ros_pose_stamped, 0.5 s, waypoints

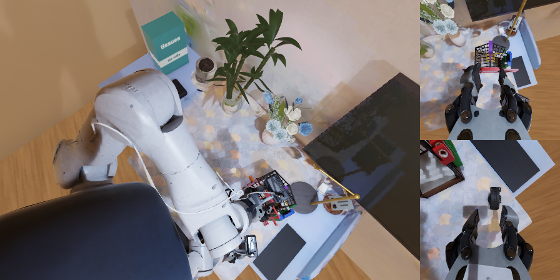R 301 -146 90, 58 -22 -79, -37 -93 -2, 47. L 420 -26 346, 74 4 -67, 5 -100 0, 36. Camera 230 -11 1020, 15 33 -93, 91 -41 0
right_pose: {position: {x: 0.3015, y: -0.1463, z: 0.0902}, orientation: {x: 0.927, y: -0.182, z: 0.323, w: 0.053}}
right_gripper: {position: 0.0472}
left_pose: {position: {x: 0.4204, y: -0.0260, z: 0.3464}, orientation: {x: -0.913, y: -0.021, z: -0.408, w: 0.010}}
left_gripper: {position: 0.0359}

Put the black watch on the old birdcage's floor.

right_pose: {position: {x: 0.2979, y: -0.1540, z: 0.0857}, orientation: {x: 0.933, y: -0.210, z: 0.284, w: 0.063}}
right_gripper: {position: 0.0480}
left_pose: {position: {x: 0.4205, y: -0.0259, z: 0.3469}, orientation: {x: -0.912, y: -0.020, z: -0.409, w: 0.010}}
left_gripper: {position: 0.0273}
